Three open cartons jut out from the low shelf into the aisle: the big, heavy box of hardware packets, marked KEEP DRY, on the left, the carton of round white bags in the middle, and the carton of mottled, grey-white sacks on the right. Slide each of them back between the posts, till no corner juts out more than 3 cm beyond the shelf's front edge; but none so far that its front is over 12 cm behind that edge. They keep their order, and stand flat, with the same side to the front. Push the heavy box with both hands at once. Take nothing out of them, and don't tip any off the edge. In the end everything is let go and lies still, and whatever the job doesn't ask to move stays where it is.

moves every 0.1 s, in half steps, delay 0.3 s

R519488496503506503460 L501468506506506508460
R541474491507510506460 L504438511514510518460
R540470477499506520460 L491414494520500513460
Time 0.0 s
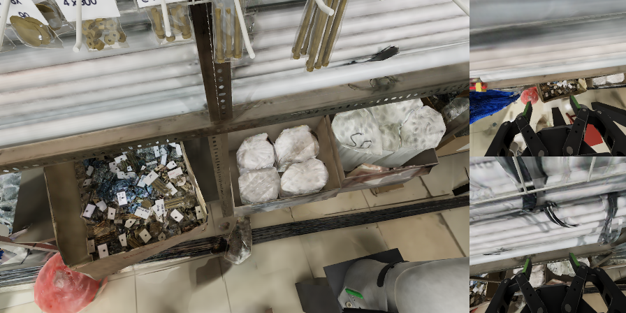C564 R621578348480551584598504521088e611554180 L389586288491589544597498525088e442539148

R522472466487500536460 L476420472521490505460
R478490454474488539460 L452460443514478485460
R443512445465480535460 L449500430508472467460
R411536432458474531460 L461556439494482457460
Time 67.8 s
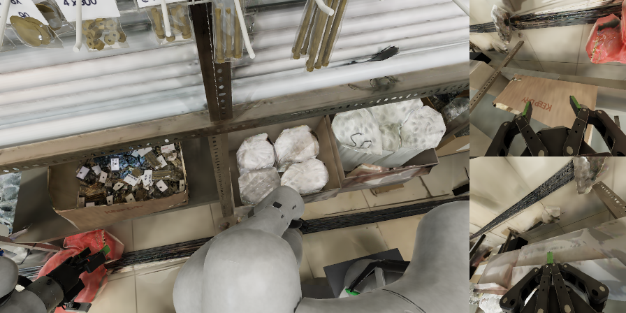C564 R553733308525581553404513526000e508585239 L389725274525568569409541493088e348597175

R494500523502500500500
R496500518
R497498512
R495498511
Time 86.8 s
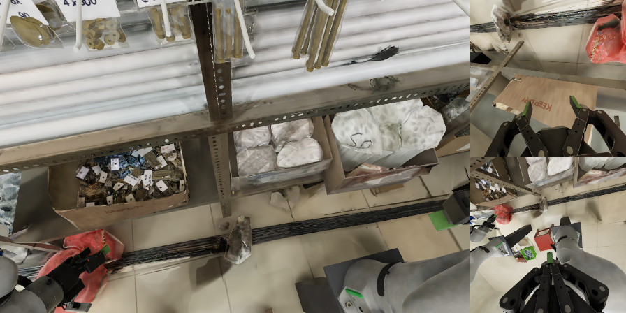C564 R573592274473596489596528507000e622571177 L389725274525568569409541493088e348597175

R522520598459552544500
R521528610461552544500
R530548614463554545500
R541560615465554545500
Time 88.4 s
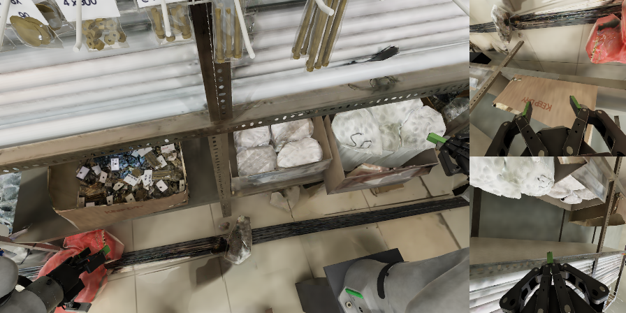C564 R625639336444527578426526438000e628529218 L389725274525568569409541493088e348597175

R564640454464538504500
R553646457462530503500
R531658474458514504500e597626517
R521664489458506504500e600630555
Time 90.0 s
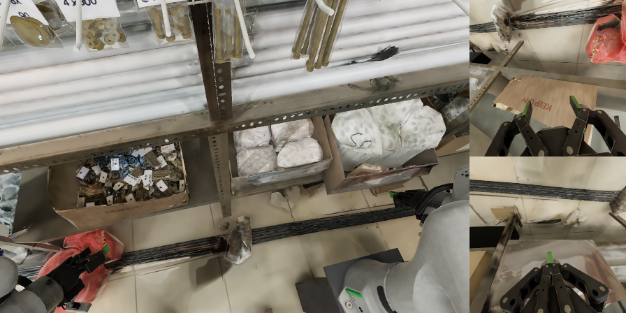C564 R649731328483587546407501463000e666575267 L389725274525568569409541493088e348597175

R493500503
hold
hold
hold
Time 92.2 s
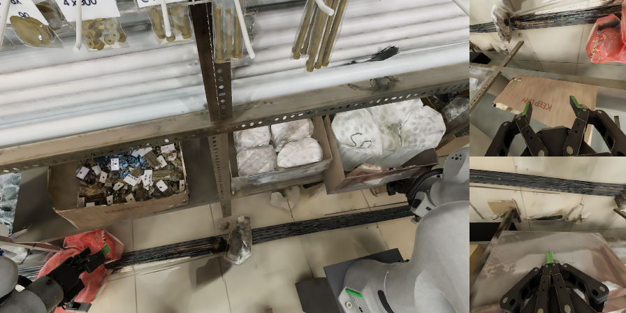C564 R646730339484588545407502463000e663575277 L389725274525568569409541493088e348597175

R496496544506500499500e500512508
R496498542506500499500
R497498538507500497500
R496498542507500497500
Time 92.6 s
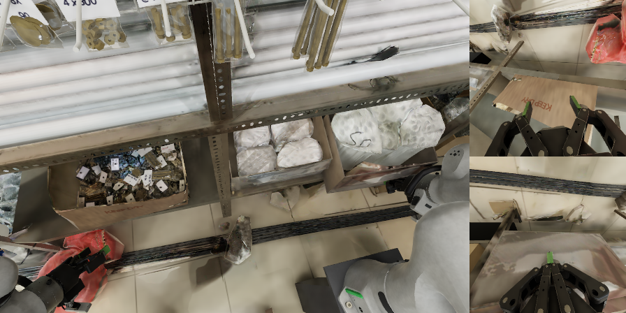C564 R646730341485588544407503463000e661575280 L389725274525568569409541493088e348597175

R495498546507502497500e494506517
R496498544506502499500
R496500542507500497500
R500500500500500500500
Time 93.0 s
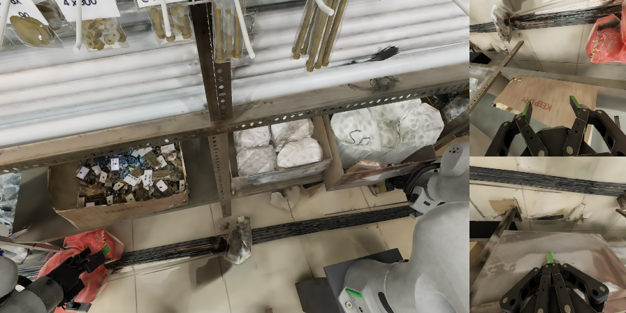C564 R646730343486588545407504463000e661575281 L389725274525568569409541493088e348597175

R500500500500500500500
R503498488
R506498493
R498498500504500501500
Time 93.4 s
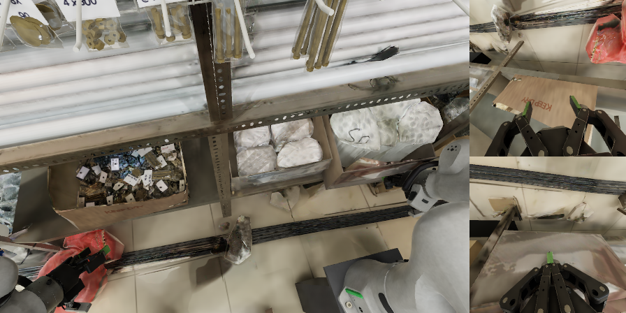C564 R645730344486588545407504463000e660575282 L389725274525568569409541493088e348597175

R496498518506498499500
R493498521
R498498518
R498498524
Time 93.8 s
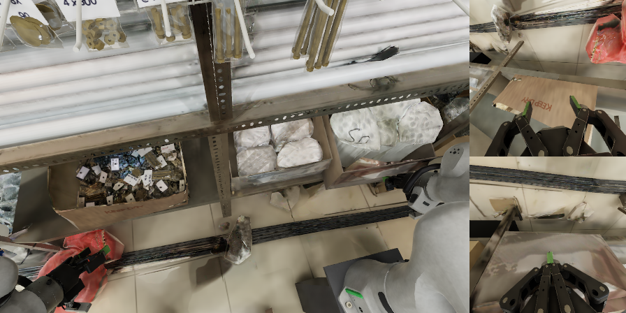C564 R646730344486587547407505463000e661575280 L389725274525568569409541493088e348597175

R498496533
R497496538
R496496542507502497500
R496498544507502497500
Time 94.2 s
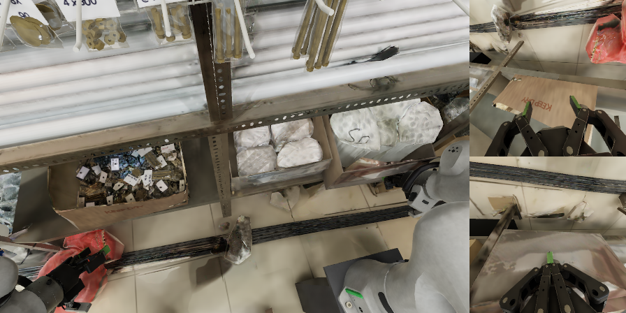C564 R645730345485588546407504462000e661576281 L389725274525568569409541493088e348597175

R496498542507500497500e495508513
R496498542e498510510
R496498542506500499500
R496498542506502499500
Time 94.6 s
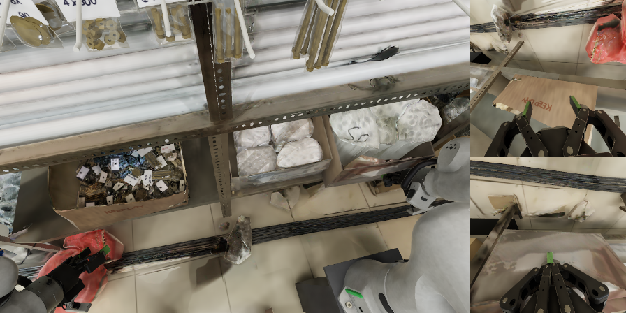C564 R645730347486588546407505463000e660575283 L389725274525568569409541493088e348597175

R496498542507502497500
R500500500500500500500
R500500500
R505498495
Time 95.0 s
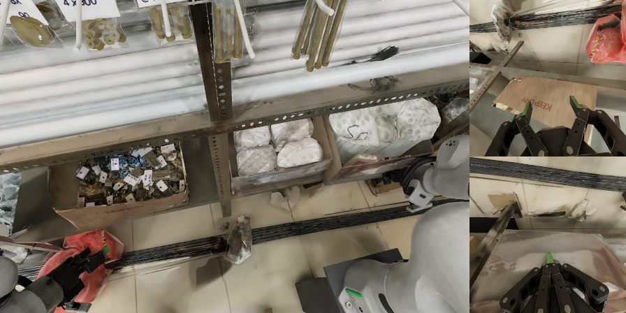C564 R645730349486588546407505463000e660576284 L389725274525568569409541493088e348597175

R503498497
R499500494
R501502506504500499500
R498504516506500499500
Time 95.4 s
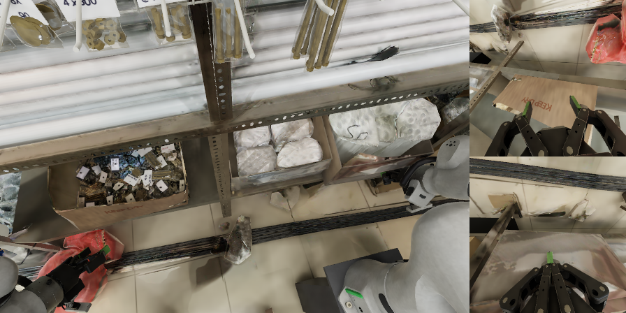C564 R645730348486588546407505463000e660576284 L389725274525568569409541493088e348597175

R498502518
R498498518
R500494527
R498494534502500499500
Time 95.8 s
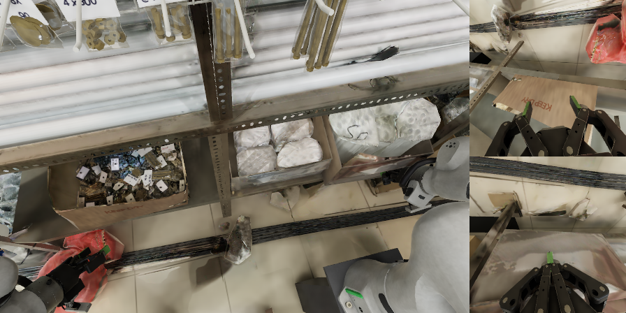C564 R645730349487587547407506463000e660576284 L389725274525568569409541493088e348597175

R499494541
R498494545507502497500
R498496545507502497500
R497498540507502497500
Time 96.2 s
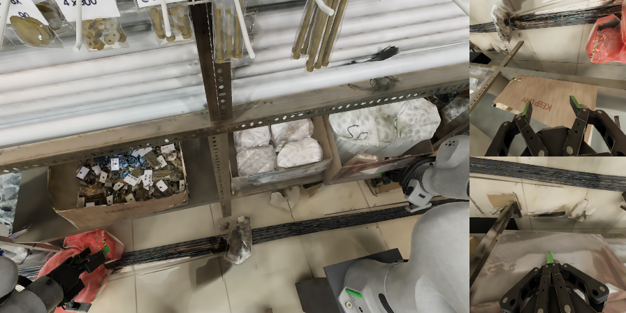C564 R645730350486588546407505463000e660577284 L389725274525568569409541493088e348597175

R497498540507500497500
R496496542507500497500
R496496544507500497500
R496498542507500497500
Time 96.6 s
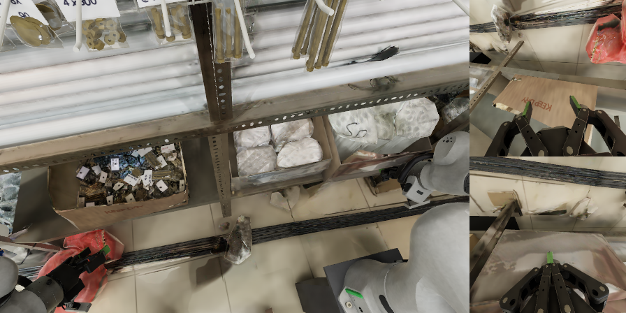C564 R644730353487588546407506463000e658577287 L389725274525568569409541493088e348597175

R496498542507500497500
R500500500500500500500
hold
hold
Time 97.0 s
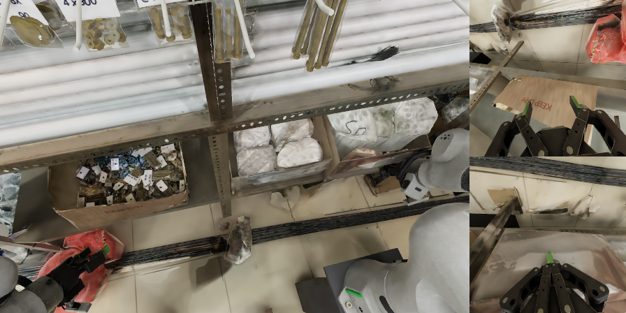C564 R644730355488588547407507463000e657577289 L389725274525568569409541493088e348597175

hold
R498502508502500499500
R497504514504502499500
R497500522
R497496528
R496496536
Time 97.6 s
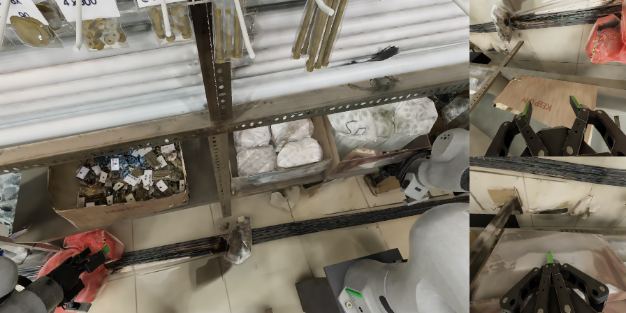C564 R644730355488587547407507463000e657577289 L389725274525568569409541493088e348597175

R496494544
R495496546507500497500
R496496544507500497500
R495498540506500499500
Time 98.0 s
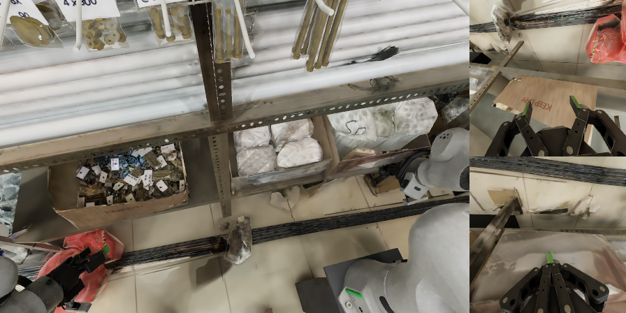C564 R644730356488588546407507463000e657577290 L389725274525568569409541493088e348597175

R495498538506500499500
R495498540506500499500
R494498544507500497500
R494498544507500497500
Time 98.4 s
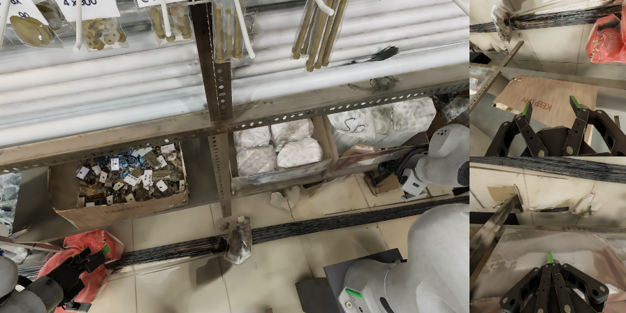C564 R644730359489588547407508463000e656577291 L389725274525568569409541493088e348597175

R494500544506502499500
R500500500500500500500
R500500500500500500500
R500500490
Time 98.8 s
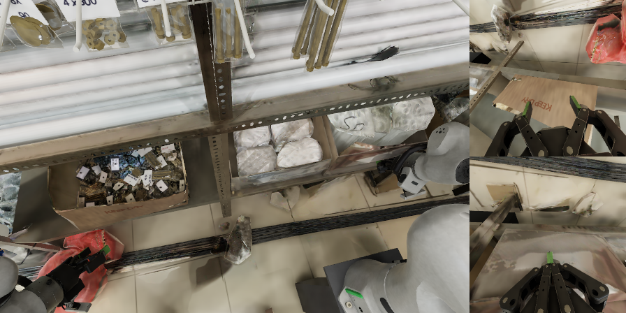C564 R643730361489587547407508463000e655577292 L389725274525568569409541493088e348597175

R502500492
R500500500504500499500
R499502514507500497500
R496500518
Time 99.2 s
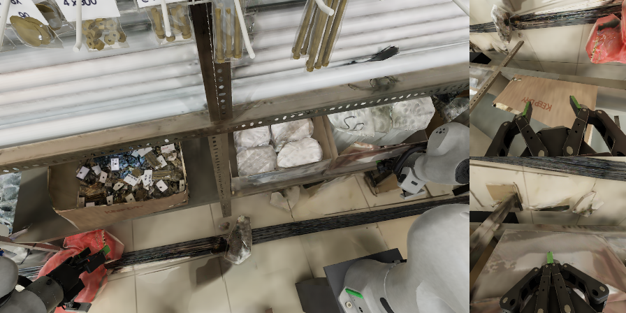C564 R643730360489587547407508463000e655578292 L389725274525568569409541493088e348597175

R498498518
R498496524
R498496533
R497496538
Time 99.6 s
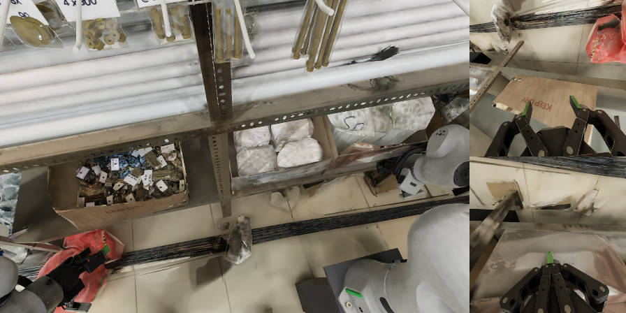C564 R643730361489586550407509464000e656577292 L389725274525568569409541493088e348597175

R496496542507500497500
R496496542507500497500
R495498540506502499500
R500500500500500500500
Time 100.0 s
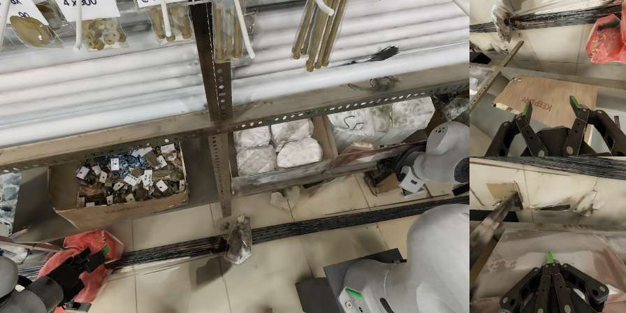C564 R643730362489587548407509463000e655578293 L389725274525568569409541493088e348597175

R500500500500500500500
R500500490
R504498493
R502498492
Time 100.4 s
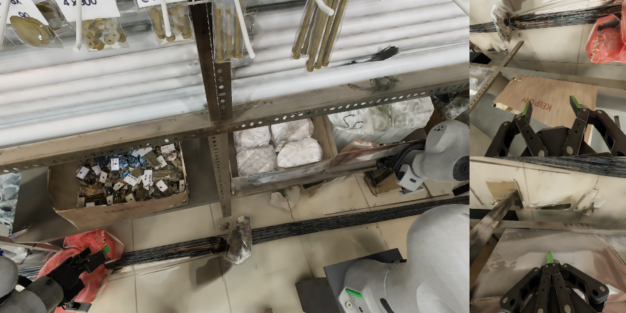C564 R643730363489587548407509463000e654578293 L389725274525568569409541493088e348597175

R500500508502500499500
R496504516504500499500
R495502519
R498500518
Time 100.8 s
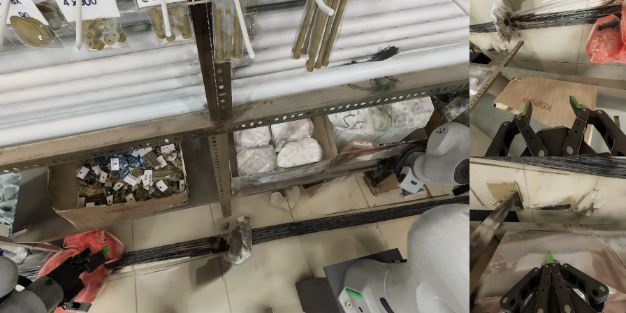C564 R644730362489587549407509464000e655578292 L389725274525568569409541493088e348597175

R498496524
R498494533
R497496538
R496496542507500497500
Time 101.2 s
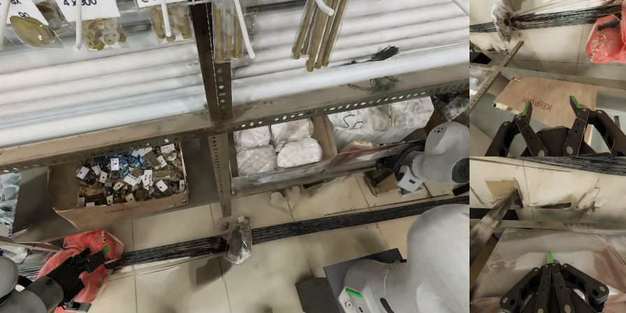C564 R643730363489586549407509464000e655578293 L389725274525568569409541493088e348597175

R496496542507500497500
R497498540507500497500
R495498538506500499500
R495498540506500499500e482502523
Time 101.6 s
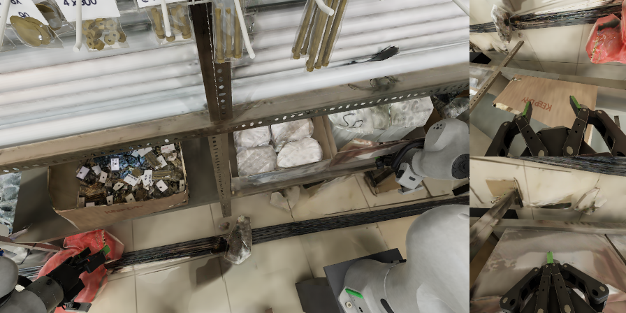C564 R643729365490587549407510463000e654578295 L389725274525568569409541493088e348597175

R494498542506502499500e482502524
R494498544507500497500
R495496540507500497500
R497498528
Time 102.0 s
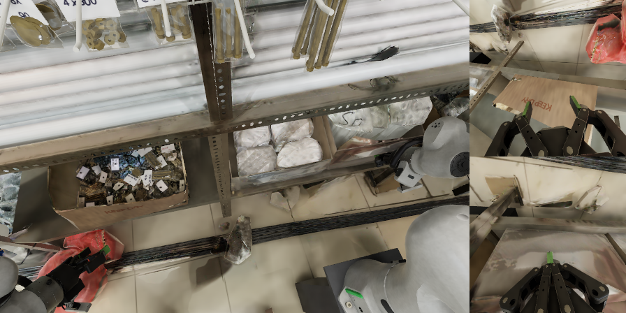C564 R643730367490587549407510463000e653578296 L389725274525568569409541493088e348597175

R497502512
R498506501
R498504501
hold
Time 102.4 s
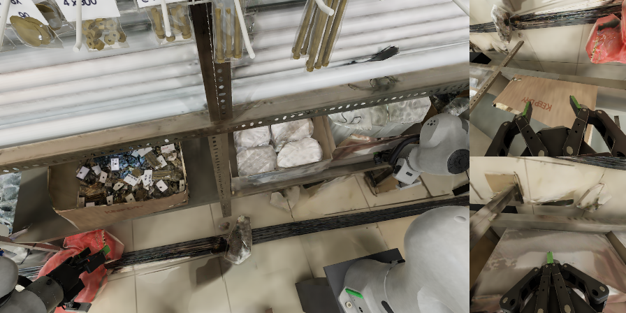C564 R643729370490586550408511463000e651578298 L389725274525568569409541493088e348597175

hold
hold
R504500482498500501540
R506500465498500501540
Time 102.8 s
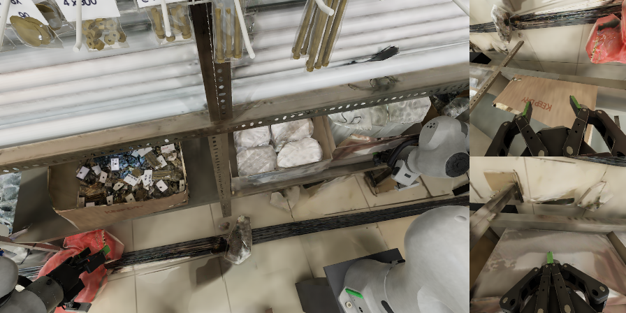C564 R642730370491585552407512464000e652578298 L389725274525568569409541493088e348597175

R513500437497500503540
R514498423499500506540
R512496423499500506540
R511496429497498503540
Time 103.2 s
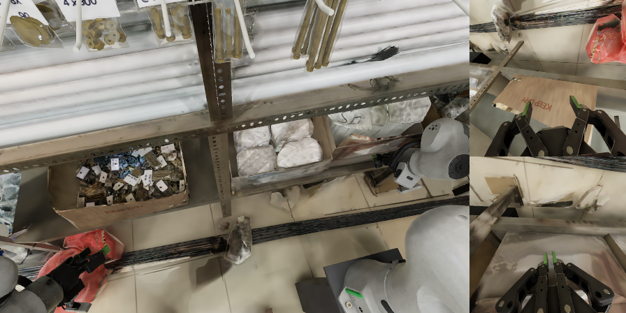C564 R643730365490586550407510464018e653578295 L389725274525568569409541493088e348597175

R504498448497498503540
R503498464497498503535e516502467
R502498484500500502525
R500502492500500500515
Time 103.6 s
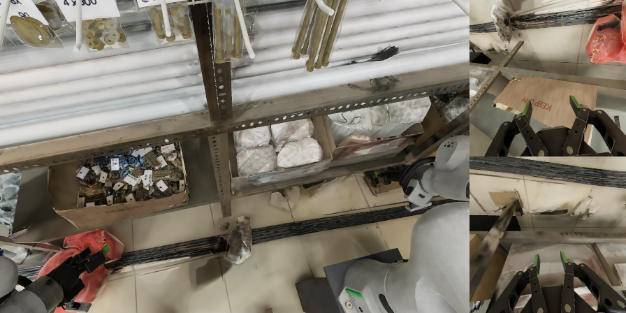C564 R646730350487587548407507463057e660576284 L389725274525568569409541493088e348597175

R496502501500500500506
R496502501
hold
R503502497
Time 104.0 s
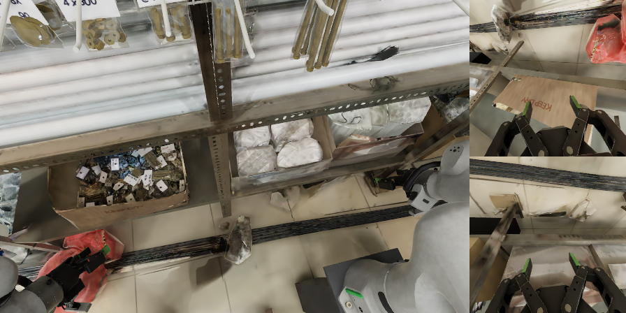C564 R647730346486587548407506463087e661576280 L389725274525568569409541493088e348597175

hold
hold
hold
hold
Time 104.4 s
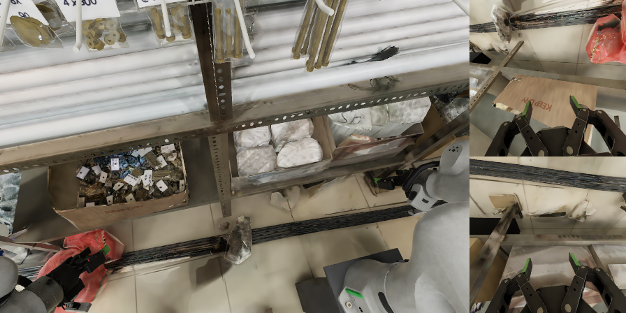C564 R646730346486587547407505463087e661576281 L389725274525568569409541493088e348597175

hold
hold
hold
hold
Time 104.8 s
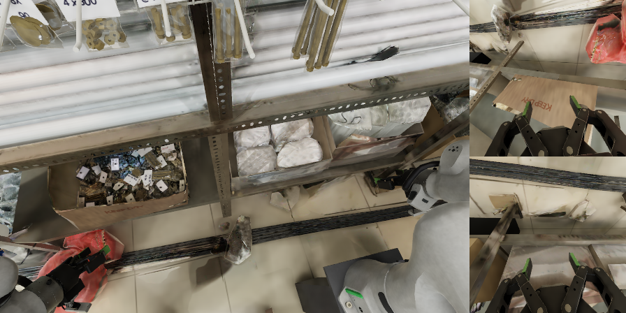C564 R646730346486587547407505463087e661576281 L389725274525568569409541493088e348597175

hold
hold
hold
hold
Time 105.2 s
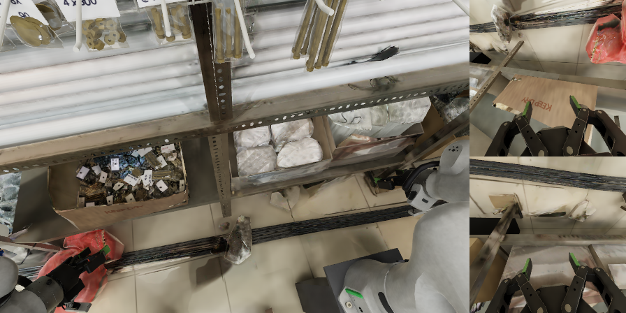C564 R646730346486587547407505463087e661576281 L389725274525568569409541493088e348597175

hold
hold
hold
hold
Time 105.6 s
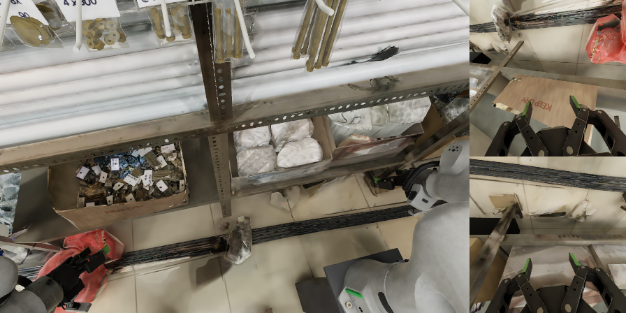C564 R646730346486587547407505463087e661576281 L389725274525568569409541493088e348597175

done
